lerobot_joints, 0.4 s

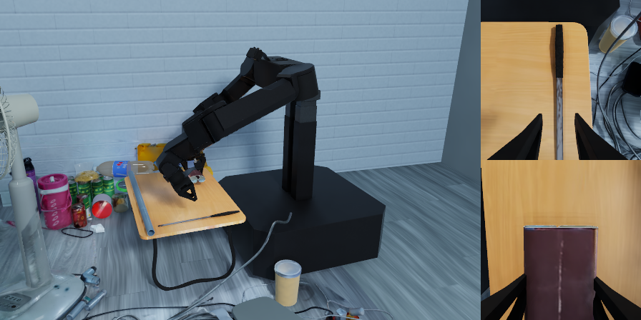R joints -27 47 55 -94 -33 49 48, 423 -199 53, 1 34 -94, 100 -1 1, 60. L joints 75 -19 -116 69 -55 -43 76, 511 142 102, -57 -1 -82, -1 100 0, 34. Torso joints 279. Base. Camera 840 1598 790, -31 -88 -34, -94 34 0
{"right_j1.pos": -26.6, "right_j2.pos": 47.4, "right_j3.pos": 54.6, "right_j4.pos": -94.1, "right_j5.pos": -33.3, "right_j6.pos": 49.1, "right_j7.pos": 48.5, "right_grip.pos": 60, "left_j1.pos": 75.4, "left_j2.pos": -19.2, "left_j3.pos": -115.7, "left_j4.pos": 69.3, "left_j5.pos": -55.3, "left_j6.pos": -43.3, "left_j7.pos": 76.0, "left_grip.pos": 34, "t1.pos": 279.4, "forward.pos": 0.0, "left.pos": 0.0, "turn_left.pos": 0.0}

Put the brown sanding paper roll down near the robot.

{"right_j1.pos": -23.8, "right_j2.pos": 46.3, "right_j3.pos": 55.2, "right_j4.pos": -96.8, "right_j5.pos": -31.8, "right_j6.pos": 46.0, "right_j7.pos": 49.6, "right_grip.pos": 55, "left_j1.pos": 75.4, "left_j2.pos": -19.2, "left_j3.pos": -115.7, "left_j4.pos": 69.3, "left_j5.pos": -55.3, "left_j6.pos": -43.3, "left_j7.pos": 76.0, "left_grip.pos": 35, "t1.pos": 279.4, "forward.pos": 0.0, "left.pos": 0.0, "turn_left.pos": 0.0}
